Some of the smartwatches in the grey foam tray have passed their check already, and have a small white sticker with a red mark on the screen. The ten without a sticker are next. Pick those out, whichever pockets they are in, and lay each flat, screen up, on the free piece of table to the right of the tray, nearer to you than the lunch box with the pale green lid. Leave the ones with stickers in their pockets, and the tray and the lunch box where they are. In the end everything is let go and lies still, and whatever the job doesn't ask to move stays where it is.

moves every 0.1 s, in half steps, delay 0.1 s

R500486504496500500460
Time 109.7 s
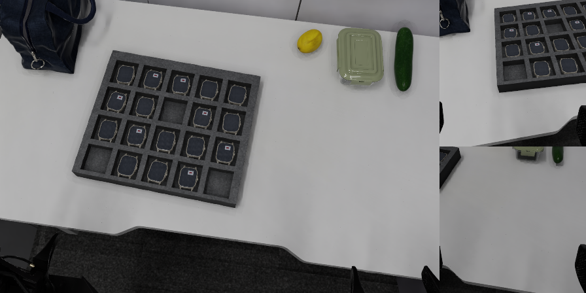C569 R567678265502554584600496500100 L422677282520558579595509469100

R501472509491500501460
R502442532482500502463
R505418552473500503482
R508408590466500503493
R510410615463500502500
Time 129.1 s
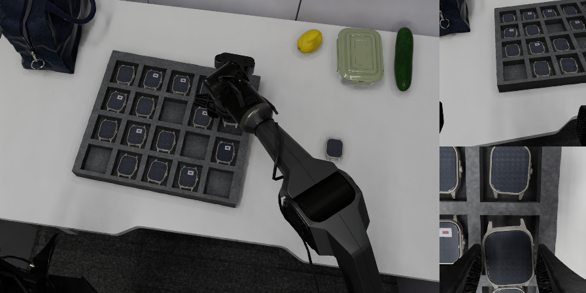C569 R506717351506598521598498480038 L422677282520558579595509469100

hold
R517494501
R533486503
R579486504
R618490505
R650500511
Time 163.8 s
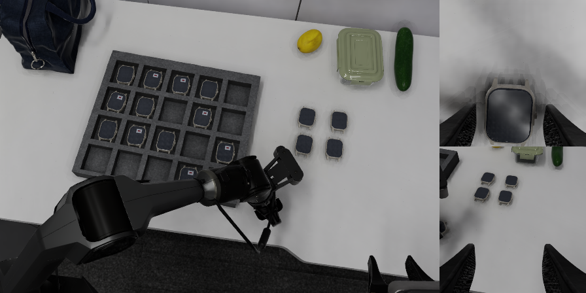C569 R567676269502554584600496500047 L524733308519598509547499412048

hold
L498484501
L498466501
L484430508500496500500
L471398514
L426406536500484500492
L385428555500474500492
L354464566498462501500
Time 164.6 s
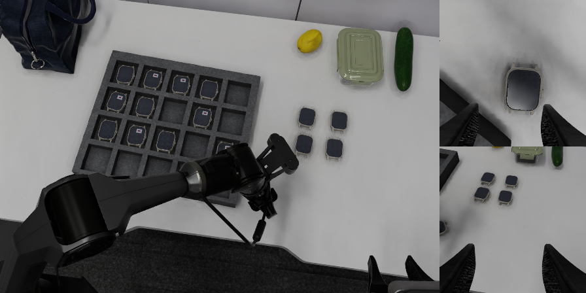C569 R567676269502554584600496500047 L515718312519598511552500415041

L348486567498456501500
L352492569501450497500
L353492571502446496500
L353492571502444496500
L351492572503444498500
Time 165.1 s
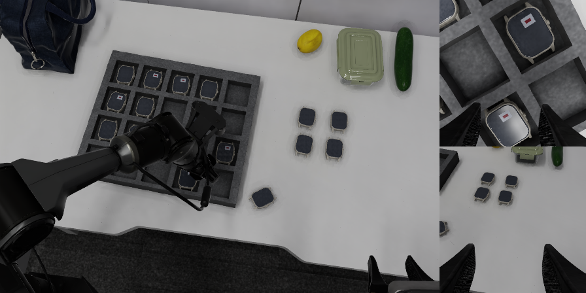C569 R567676269502554584600496500047 L483717326514598515578499437041

L351492572503446498500
L351492572503448498500
L352496569502454499500
L355498567502458499500
L377510556502470499500
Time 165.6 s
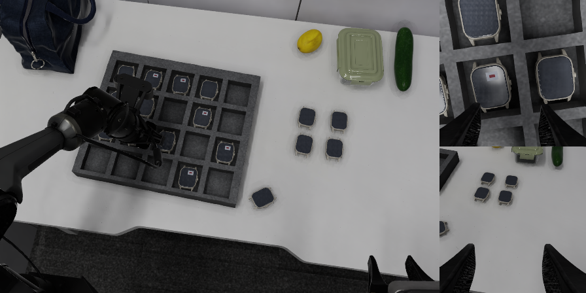C569 R567676269502554584600496500047 L451718340507598520595500470041

L399518546502478499500
L437528528502488499500
L467536514500494500500
L488526503
L496514500
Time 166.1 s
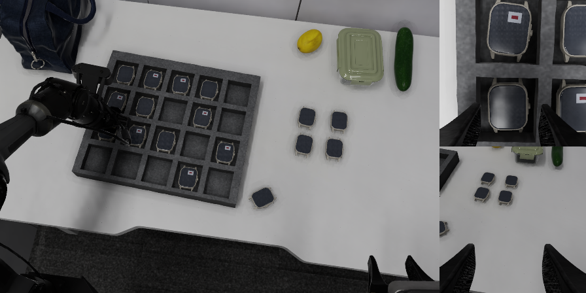C569 R567676269502554584600496500047 L438722346505598521598500479041

L498504501
hold
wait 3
L498508501
L498514501
L497520499
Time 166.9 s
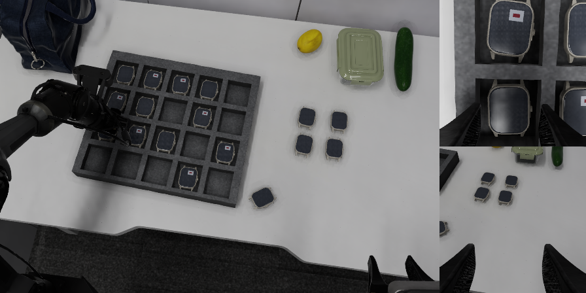C569 R567676269502554584600496500047 L438724347505598521598499479041

L497524499
L497524499
L497522499
L499516498
L499514498
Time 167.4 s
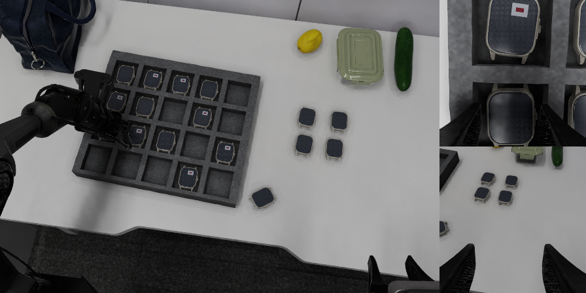C569 R567676269502554584600496500047 L437728347505598521598499479041

L500508500
L500504500
hold
hold
hold
L501502497500500500484
